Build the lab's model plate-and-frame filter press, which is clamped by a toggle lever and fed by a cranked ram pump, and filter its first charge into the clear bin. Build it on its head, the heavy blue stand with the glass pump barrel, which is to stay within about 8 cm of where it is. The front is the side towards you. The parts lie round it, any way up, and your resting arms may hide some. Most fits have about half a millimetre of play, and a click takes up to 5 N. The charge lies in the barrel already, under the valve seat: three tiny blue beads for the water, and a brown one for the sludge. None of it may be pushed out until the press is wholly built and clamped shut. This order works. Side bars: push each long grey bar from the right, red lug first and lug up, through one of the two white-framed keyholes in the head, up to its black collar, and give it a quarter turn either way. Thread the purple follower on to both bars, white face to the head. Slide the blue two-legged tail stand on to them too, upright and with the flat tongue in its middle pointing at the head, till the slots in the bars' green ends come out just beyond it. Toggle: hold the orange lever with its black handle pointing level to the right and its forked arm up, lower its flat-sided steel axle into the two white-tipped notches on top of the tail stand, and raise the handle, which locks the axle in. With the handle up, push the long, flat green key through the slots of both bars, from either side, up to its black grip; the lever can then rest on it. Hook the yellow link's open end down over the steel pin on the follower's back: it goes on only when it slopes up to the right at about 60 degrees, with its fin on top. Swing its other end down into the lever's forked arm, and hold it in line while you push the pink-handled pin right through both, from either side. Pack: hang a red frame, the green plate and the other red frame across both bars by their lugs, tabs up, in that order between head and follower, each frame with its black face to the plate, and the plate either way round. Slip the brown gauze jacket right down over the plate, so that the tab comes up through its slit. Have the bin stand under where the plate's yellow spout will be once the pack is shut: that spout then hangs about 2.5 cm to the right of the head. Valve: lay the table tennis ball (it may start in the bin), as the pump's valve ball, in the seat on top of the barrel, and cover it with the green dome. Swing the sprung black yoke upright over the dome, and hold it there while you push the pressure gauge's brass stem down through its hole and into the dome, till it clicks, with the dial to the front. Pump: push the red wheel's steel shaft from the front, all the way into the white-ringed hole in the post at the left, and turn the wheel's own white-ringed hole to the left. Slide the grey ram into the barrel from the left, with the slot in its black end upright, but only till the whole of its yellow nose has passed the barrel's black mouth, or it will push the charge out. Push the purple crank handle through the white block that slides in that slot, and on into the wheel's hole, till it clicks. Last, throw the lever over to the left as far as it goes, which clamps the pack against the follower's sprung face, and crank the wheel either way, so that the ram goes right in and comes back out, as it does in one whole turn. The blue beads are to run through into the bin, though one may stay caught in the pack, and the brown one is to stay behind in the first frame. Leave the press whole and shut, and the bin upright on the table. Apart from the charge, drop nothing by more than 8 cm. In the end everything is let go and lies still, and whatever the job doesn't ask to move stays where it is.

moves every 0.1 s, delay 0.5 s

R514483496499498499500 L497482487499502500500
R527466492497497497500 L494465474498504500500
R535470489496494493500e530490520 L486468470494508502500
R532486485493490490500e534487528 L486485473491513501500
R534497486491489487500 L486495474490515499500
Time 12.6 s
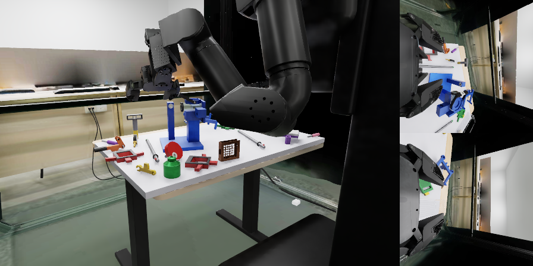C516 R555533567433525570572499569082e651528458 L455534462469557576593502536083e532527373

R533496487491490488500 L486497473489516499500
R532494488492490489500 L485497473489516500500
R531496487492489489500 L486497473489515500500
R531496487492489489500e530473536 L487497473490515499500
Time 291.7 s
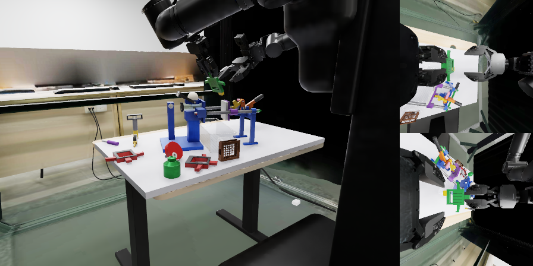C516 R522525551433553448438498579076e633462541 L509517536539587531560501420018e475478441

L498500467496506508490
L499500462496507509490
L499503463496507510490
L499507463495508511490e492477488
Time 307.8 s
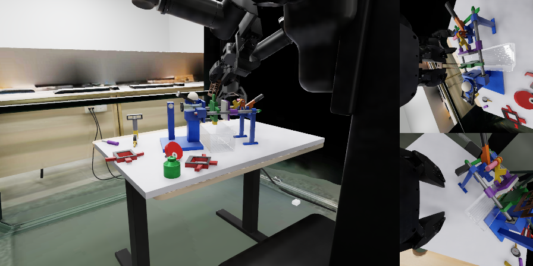C516 R533566544496590457410516541076e601467537 L514523506463568563407470478018e464455428

hold
hold
hold
L500502500
L500505500
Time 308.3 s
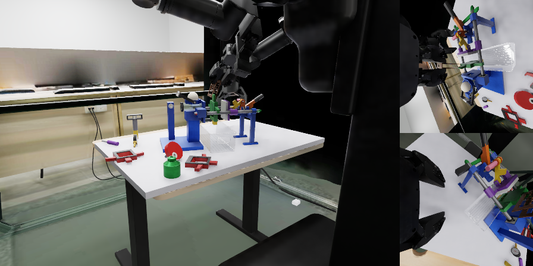C516 R533566544496590457410516541076e601467537 L514523506462568563407469478018e465454428

L500507500
L499508499
L499506499
L500504499e501496503
L500503500e502495503
L500501500
hold
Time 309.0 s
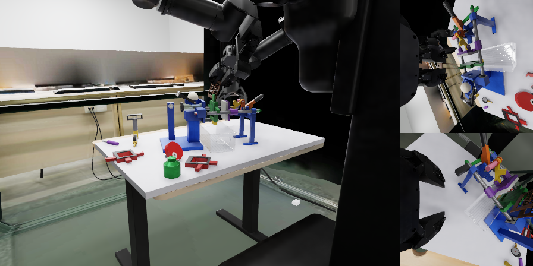C516 R533566544496590457410516541076e601467537 L514524506462567564407469478018e465455429

hold
hold
L498501499
L497501499499499500490
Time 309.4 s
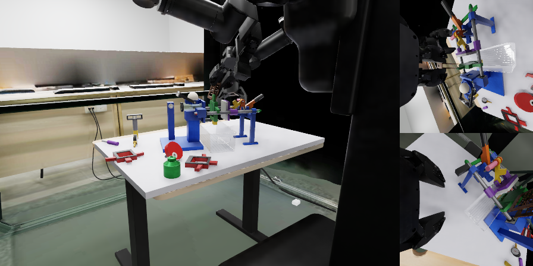C516 R533566544497590457410516541076e601467537 L514526506462568563407469478018e465454429

L496500499
L496499499
L497499500
hold
L498500499501500495490
L495499499502500490490
L492498498503500489490
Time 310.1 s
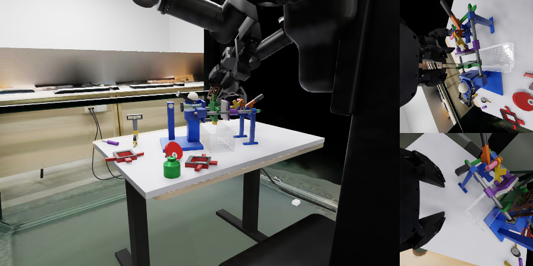C516 R533566544497590457410516541076e601467537 L513526505462568562408469477018e465454429

L492498499504500489490
L492498498503500489490
L492499498502499489490
L495499499502499493490
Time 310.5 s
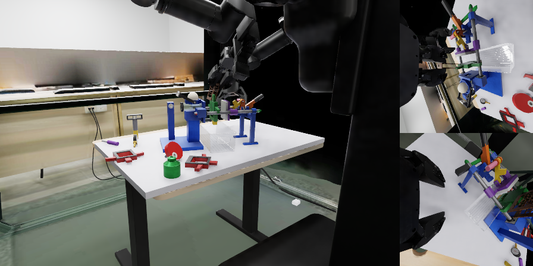C516 R533566544497590457410516541076e601467537 L512526505465570563406474477018e464454425

L496500499502500495490
L498502499502500494490
L498505499501499496490
L501506499
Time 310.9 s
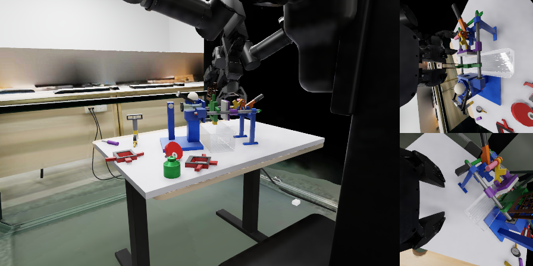C516 R533566544497590457410516541076e601467537 L509526505479572566403493477018e460455411

L502505499
L501503499
hold
hold
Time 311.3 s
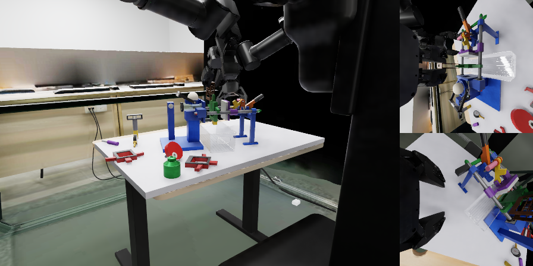C516 R533566544497590457410516541076e601467537 L508526505483571568403499476018e459456405

hold
hold
hold
hold
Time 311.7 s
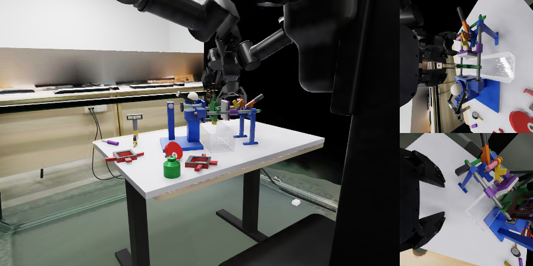C516 R533566544497590457410516541076e601467537 L509527504483571568403500476018e459457404

L501505492
L503510484
L504509485
L504506486
L504503487
L504505485
L503504490
L502505493
L502506496
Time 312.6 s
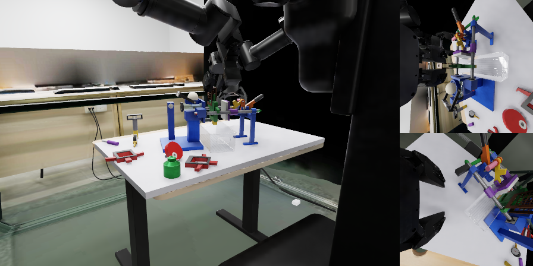C516 R533566544497590457410516541076e601467537 L510530500483571568403500476018e459459402

L501506496
L501506496
L501505496
L502506496
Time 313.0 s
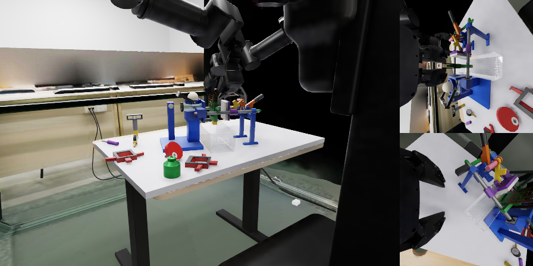C516 R533566544497590457410516541076e601467537 L511531496483571568403500476018e459460399

L501505497
L501503498
hold
hold
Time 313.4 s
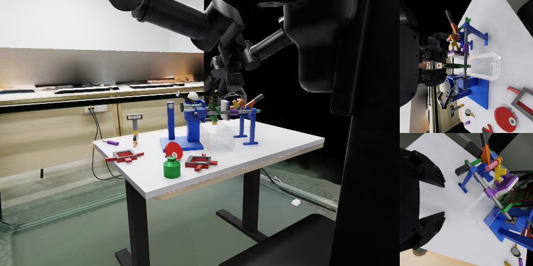C516 R533566544497590457410516541076e601467537 L511533495483571568403500476018e459462398

hold
L500502500
L499504500500498499490
L500506499
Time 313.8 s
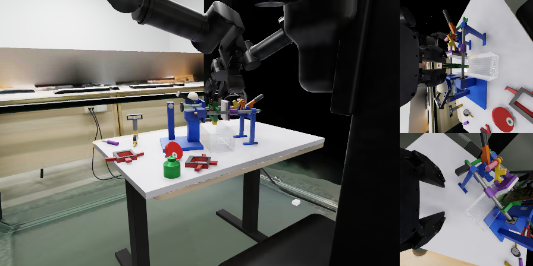C516 R533566544497590457410516541076e601467537 L511535494483571568403500476018e459463398

L500506499
L500506499
L500506500
L501505500
L501502500
hold
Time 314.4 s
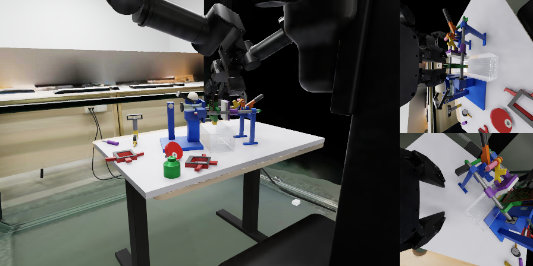C516 R533566544497590457410516541076e601467537 L511536494482571568403501474018e459464398

hold
hold
L500504500
L500507500
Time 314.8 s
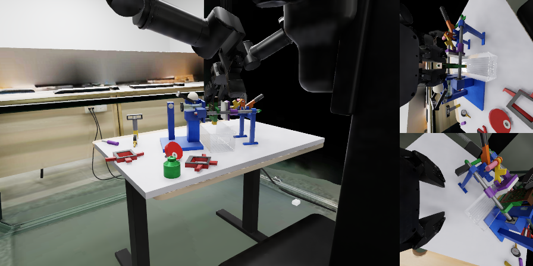C516 R533566544497590457410516541076e601467537 L511538493482571568403501474018e459465398

L500509500
L501505500
L500504500
L500505500
L500507500
L501507500
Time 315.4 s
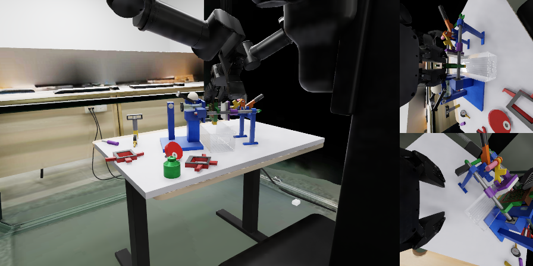C516 R533566544497590457410516541076e601467537 L511540494482571568403501474018e460465399

L500505500
L499503499
L499502499
L499502499
